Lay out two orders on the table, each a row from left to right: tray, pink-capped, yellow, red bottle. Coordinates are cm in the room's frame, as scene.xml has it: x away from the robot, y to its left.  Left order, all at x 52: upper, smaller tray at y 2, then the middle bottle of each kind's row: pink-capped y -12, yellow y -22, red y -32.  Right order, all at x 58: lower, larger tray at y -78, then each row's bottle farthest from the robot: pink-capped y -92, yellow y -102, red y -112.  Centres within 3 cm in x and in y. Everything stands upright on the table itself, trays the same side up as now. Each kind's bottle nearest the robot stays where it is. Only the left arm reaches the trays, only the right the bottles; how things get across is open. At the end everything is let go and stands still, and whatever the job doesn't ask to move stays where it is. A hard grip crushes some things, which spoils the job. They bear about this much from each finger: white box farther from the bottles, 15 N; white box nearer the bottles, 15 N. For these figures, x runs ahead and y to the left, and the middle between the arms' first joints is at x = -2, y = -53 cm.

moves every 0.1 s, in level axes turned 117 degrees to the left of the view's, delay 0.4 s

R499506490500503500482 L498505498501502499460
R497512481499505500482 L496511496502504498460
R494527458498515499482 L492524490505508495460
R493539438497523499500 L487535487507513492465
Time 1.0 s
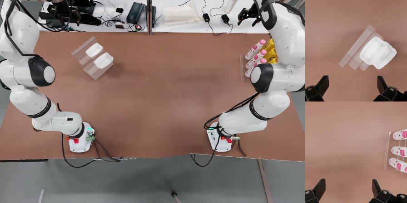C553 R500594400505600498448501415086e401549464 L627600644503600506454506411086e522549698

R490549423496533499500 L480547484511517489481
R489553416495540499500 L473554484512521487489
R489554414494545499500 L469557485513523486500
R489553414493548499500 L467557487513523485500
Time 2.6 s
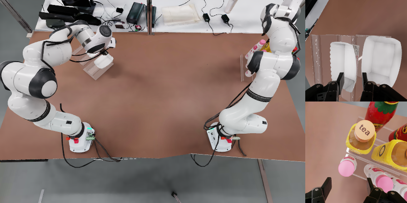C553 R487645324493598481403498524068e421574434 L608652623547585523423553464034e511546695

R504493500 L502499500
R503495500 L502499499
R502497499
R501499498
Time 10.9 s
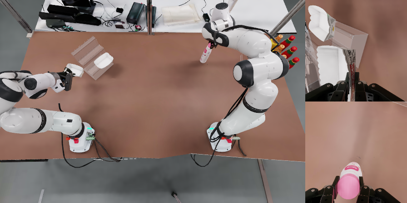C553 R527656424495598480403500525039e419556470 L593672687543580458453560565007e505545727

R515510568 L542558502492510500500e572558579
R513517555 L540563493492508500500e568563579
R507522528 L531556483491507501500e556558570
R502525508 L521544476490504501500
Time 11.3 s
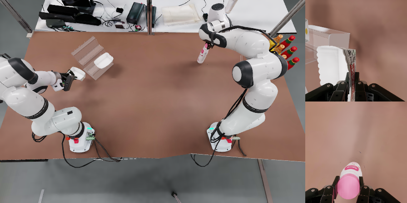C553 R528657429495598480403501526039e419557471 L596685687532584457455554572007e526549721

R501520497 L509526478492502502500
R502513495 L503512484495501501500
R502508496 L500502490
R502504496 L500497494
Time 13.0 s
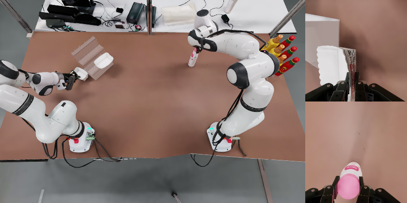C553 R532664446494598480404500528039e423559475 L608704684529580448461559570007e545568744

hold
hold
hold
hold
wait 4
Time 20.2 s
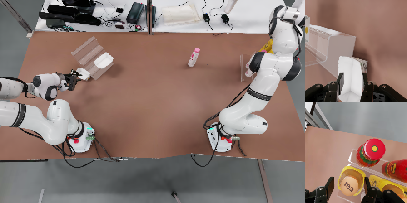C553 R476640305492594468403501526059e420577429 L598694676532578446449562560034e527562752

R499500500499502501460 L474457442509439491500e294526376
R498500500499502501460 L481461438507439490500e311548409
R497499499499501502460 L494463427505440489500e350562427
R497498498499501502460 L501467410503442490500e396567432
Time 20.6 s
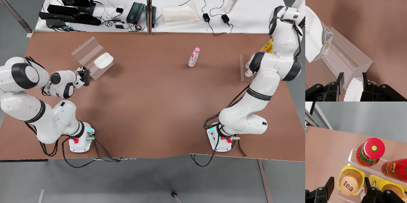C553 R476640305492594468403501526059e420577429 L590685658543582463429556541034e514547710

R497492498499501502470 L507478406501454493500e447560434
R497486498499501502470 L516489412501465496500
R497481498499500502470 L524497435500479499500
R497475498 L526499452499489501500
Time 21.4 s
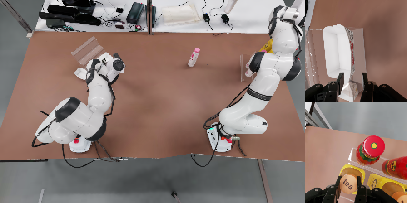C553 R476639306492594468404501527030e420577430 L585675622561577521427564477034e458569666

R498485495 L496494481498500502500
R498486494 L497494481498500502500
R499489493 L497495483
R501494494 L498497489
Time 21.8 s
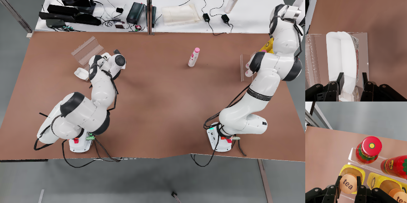C553 R476637306492595468404501527030e419576430 L590676620559577523427564474034e462571661

R501499495 L500499495
R501503496
R501504496 L500502501
R500503497 L499502501
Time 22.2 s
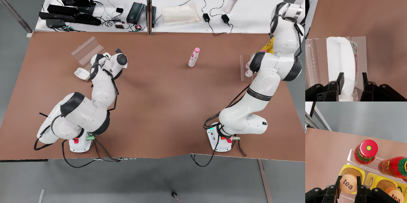C553 R475633306491594468404500528030e419576430 L588674615559578522427563474034e462571661

R500501498
hold
R500498500
R500498501
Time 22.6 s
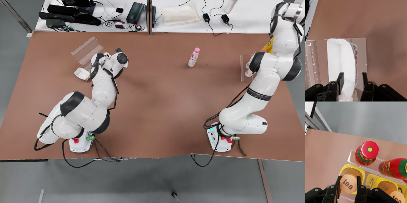C553 R475634305490594467404499527030e420577429 L589674615558578522427562473034e463570661

hold
hold
hold
hold
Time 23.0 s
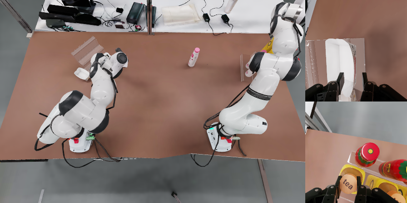C553 R475634305490594467404499527030e420578429 L588674615557579521426561472034e464570661

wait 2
R508500510 L504503502
R515500519 L506506503
R532500540 L510511505
R546500560 L514515506
R553502580 L517518506
R553504591 L519519507
R545509597 L519518506
R536514599 L519518506
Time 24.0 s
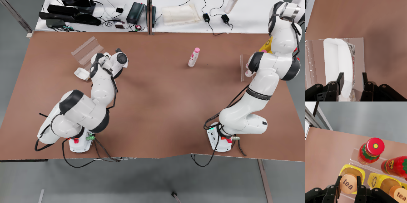C553 R480634309490594467403499526030e421577431 L589676615557579521426561473034e465570660

R527519599 L517515504
R522523599 L516513503
R518525600 L514510502
R516526600 L513507500501502497500
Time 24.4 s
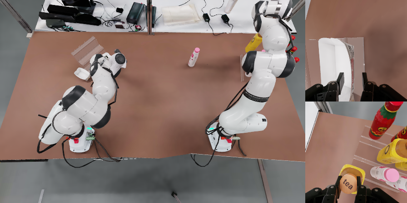C553 R501635336490594466403499526030e424569445 L593683617556580521425560472034e469571657

R514526600 L511504499501502497500
R513525600 L510503499501501497500
R512523600 L509502499501501497500
R512520600 L509501499501501497500
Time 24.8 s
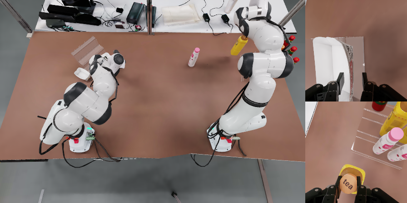C553 R510641364489594467404498526030e422561457 L596686619556580521425560472034e472572655

R512516597 L509501499501501497500
R512512594 L509501499501501497500
R509515577 L509501500501500497473
R504519560 L508502500501500497473
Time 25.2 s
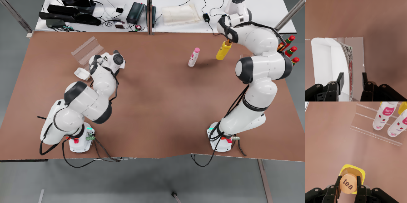C553 R517648390489594467403498526030e419557465 L596687619556580520424560473034e473572655

R497521534 L506501499501500498474
R494522515 L504500498500500498490
R494516503 L502499497502500494500
R495511499 L501498498504500489500
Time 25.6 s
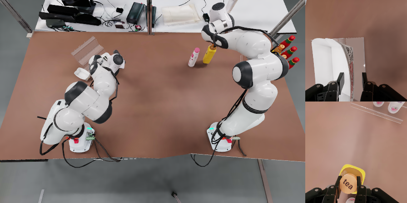C553 R524654420491594468403499525030e418556472 L597687619557580521425561473017e473573654

R496506499 L500497499505499485500
R497504499 L500497500505499482500
R497504499 L500493500504499484500
R497504499499503499490 L501489501502499489500
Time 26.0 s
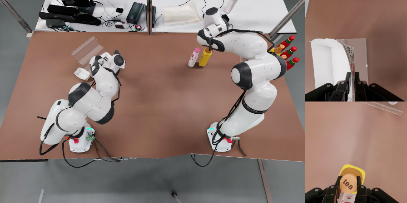C553 R523658424490594468403498525030e418556473 L599688619560577522427564476007e470578651

R497503500 L499483501500498493500
R498502500 L497478501498498497500
L492475500497497499500
L488475501498497500500
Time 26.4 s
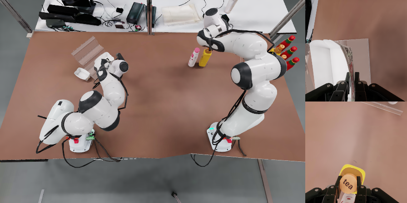C553 R523658424490594467403499526030e418556473 L598689618569568525435573480007e464586649

L486482504499497501500
L486489505499497502500
L489495508499497503500
L491497509499497503500
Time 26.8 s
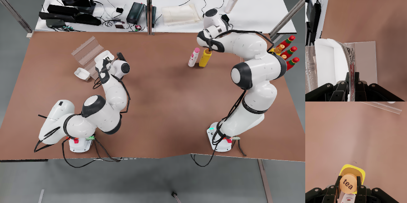C553 R522659424490594467404500528030e418556473 L600683617573564524439577481007e459589649

L492498510499497503500
L492498510499497503500
L492498509499497503500
L491499507499498503500
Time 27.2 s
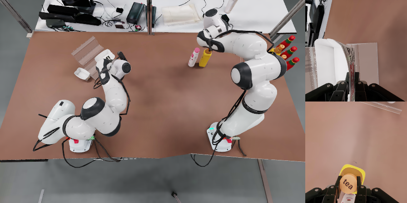C553 R522659424490594467404500528030e418556473 L598681615573564524439577481007e457589650

L492501505
L494501503
L498501501
hold
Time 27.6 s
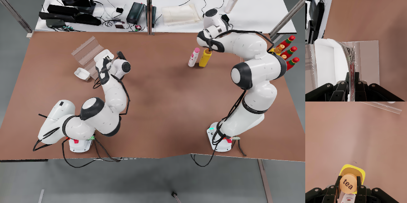C553 R522659424490594467404500528030e418556473 L598680617572564526439577479007e457587651

L503499499
L503499499
L503499499
L503499499
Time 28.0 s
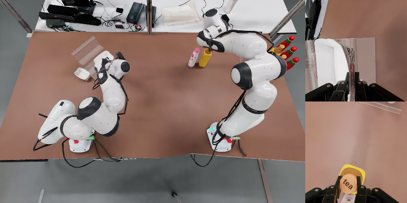C553 R522659424490594467404500528030e418556473 L595681618570567526437575478007e458585652

L503499499
L503499499
L503500499
L503500499
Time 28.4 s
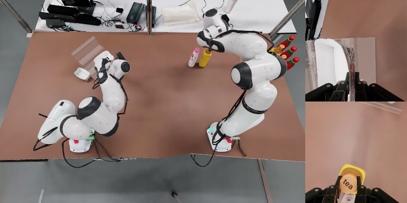C553 R522659424490594467404500528030e418556473 L595681618570566526437575478007e458584652

R500501500500499500529 L495500492
R500501500500499500529 L487500485
R500494500500499500529 L472503464500502499500
R500487500500500500522 L460505445500503499500
R497477498501500501519 L454509426501510499500
R495470496501500502508 L456511416502517499500
R486470482502501502508 L463513412503525499500
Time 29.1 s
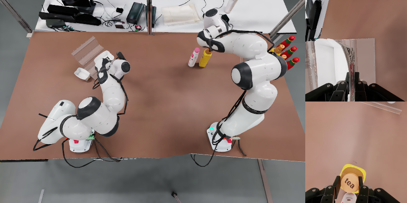C553 R522659424491594467404500528043e418555473 L594681616570566525437575478007e457584653

R479473469503502502500 L470514411503529499500
R469485453505504501500 L475515409503535500500
R462496443507505501500 L478516407503539500500
R458506441510507500500 L479517406503542501500
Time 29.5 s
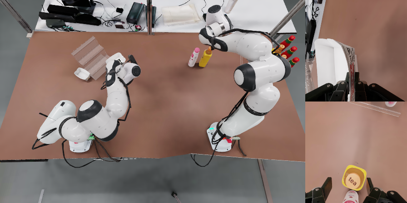C553 R522648422493594467404503528068e413553473 L579683592572568514433573486007e454586654

R458512444512507499500 L477517405503543501500
R461514447513508497500 L475516404503544502500
R464513448513508495500 L472513403503544503500
R465513448513508495500 L470510401502543504500
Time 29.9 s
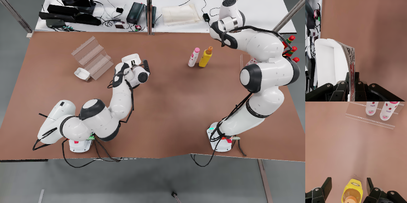C553 R513641406492594468406503533067e408551470 L570687569573568490433573509007e456588652

R466512447513508495500 L469505400501542505500
R468512445512508495500 L470501398500539504500
R471511442512508495500 L471498396499537504500
R474512439511508495500 L472500396498532503500
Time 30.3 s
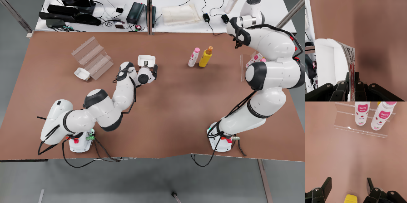C553 R497642384492597479410502543067e405551464 L560695539559570460445571545007e471590644

R476513437511508496500 L473505397497528502500
R478514436510507498500 L480516409496519501500
R479514436510506498500 L480530420496512500500e506604479
R485514443508503499500 L478536439496508501500
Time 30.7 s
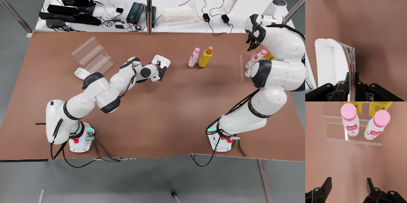C553 R484642368496599488414503550067e403551460 L551699517538574445461567563007e491593639

R489514449507502499500 L481532456495505501500
R497514462506500500500 L491515471495503501500
R503514472505499500500 L499500479496501501500
R510513484504498500500 L501497487e495520499
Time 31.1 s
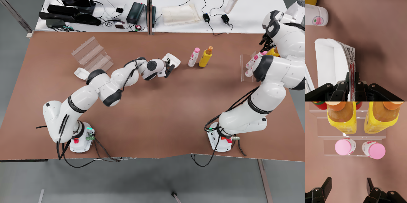C553 R470642347500600495419503559067e406555451 L546705495526576440473565571007e502608635

R513513492504498499500 L501497490e494516499
R515512498504498499500 L499497491
R514512500504498499500 L496497490
R513512500504498499500 L497496491
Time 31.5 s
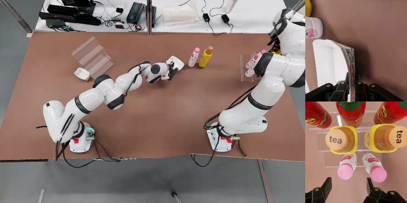C553 R465642337499600497420501560067e409559445 L544710490525574437474567569007e502620633

R513512500504498499500 L498496493
R511512499504499500500 L499496495
R507510497 L500496497
R504506496 L501497499
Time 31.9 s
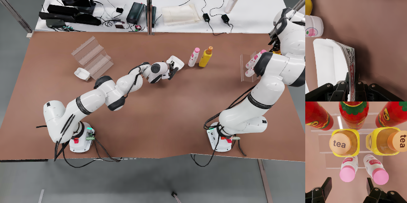C553 R465642336499600497420502560067e410560443 L544710489525574437474567569007e501622633

R501502497 L501497500
L502497501
R498497501 L501497501
R498497502 L501497501
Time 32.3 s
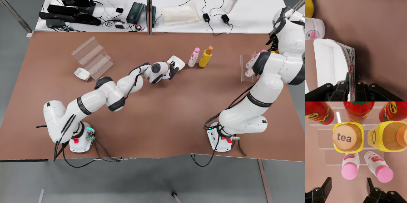C553 R468646336500600500419499559067e412563441 L543710487524573436474568569007e501625633

R499498503 L500497501
R499499504 L500497501
R500499504 L500497501
R500499504 L500498501
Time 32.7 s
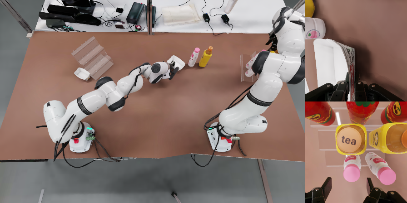C553 R468646335499600500419499559067e413564440 L544709487524573436474568568007e501625633

R500499504 L500498501
R500499504
R500499504
R500500503
R500501503
R500502503 L500501502
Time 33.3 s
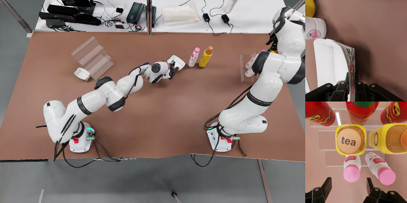C553 R468646335499600500419499559067e413564440 L544709487524573436474568568007e501625633

R500501502 L500501502
hold
hold
hold
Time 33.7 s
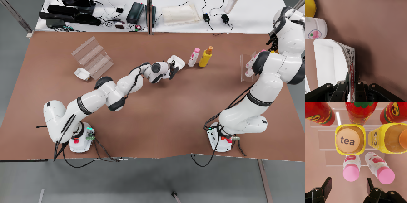C553 R468645336500600501419499559067e413563441 L544709487524573436474568568007e501624633

hold
hold
hold
hold
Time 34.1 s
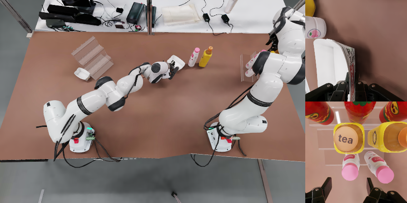C553 R468645336500600501419499559067e413563441 L544709488524573436474568568007e501624633

hold
hold
R499508498 L500500500500500500513
R498515497 L500499500500500500513
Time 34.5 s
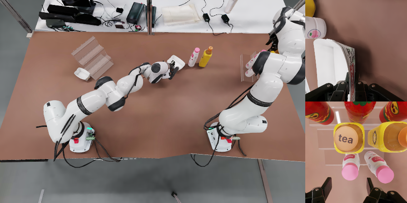C553 R468645336500600501419499559067e413563441 L544709488524573436474568568007e500624633

R497527498 L498491506500500500512
R497536498 L495483512
R499535498 L494475526e480447504
R500530498 L493468538e478431508
R502519496 L501472561506499500500
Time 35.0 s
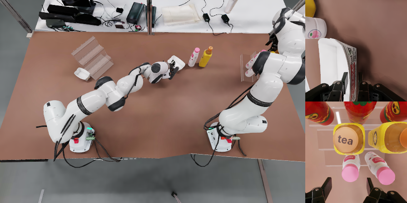C553 R467648336500600501419500559067e413563441 L544708488524573436474568568020e500622633

R502511495 L510479581509498499500
R503506495 L519488597514496499500
R503505494 L524493605517496499500
R503505495 L524495607520495499540
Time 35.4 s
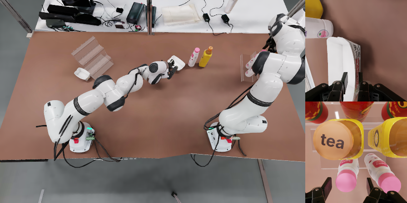C553 R466656337500600501420499559067e413563441 L543701492524572435475570567020e497612634

R502506495 L525495606522494499540
R502506495499499500460 L524496604524494499540
R501505495499499500460 L523495601524494498534
R501503496500500500460 L524495598525494497521e472468526
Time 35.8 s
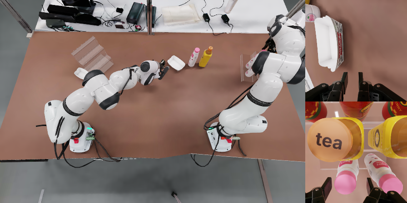C553 R467657337500600501419499559067e413564441 L551698520528579446474561575020e493589641

R500501497500500500460 L526496596525494497508
R500494497500500500461 L527495594525494496500
R500488497500500500461 L529494592524494496500
R500483497500500500461 L530493592523494495500
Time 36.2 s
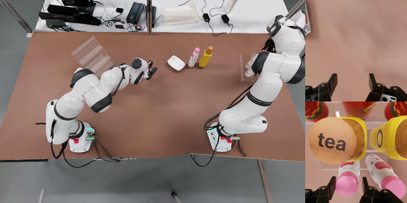C553 R467658336500600500419500559040e414564440 L559697550532589468469541586067e488575649

R500477497 L531493591522494495500
R500478498 L532493590519494495500
R499479498 L533492589517494495500
R498481498 L536494587513495496500
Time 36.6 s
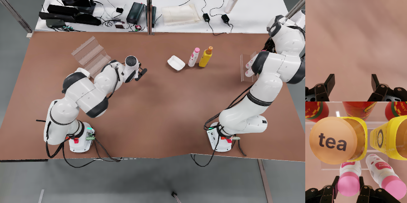C553 R467658336500600500419500559040e414564440 L566697575534593490466522592067e482569655

R497483499 L539495585510497496500
R497484499 L541498574506499497500
R498485499 L543501563503501498500
R499489500 L539502543
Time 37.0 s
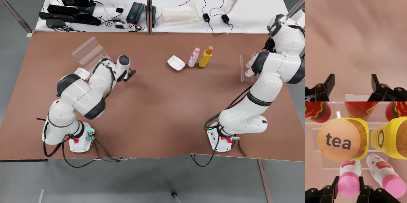C553 R468657336500600500419501559040e414564440 L575698603537593510462505592067e481566658

R499494501 L535502527
R499498502 L524499509
R499501502 L516497498
R499501501 L510495493500502497500
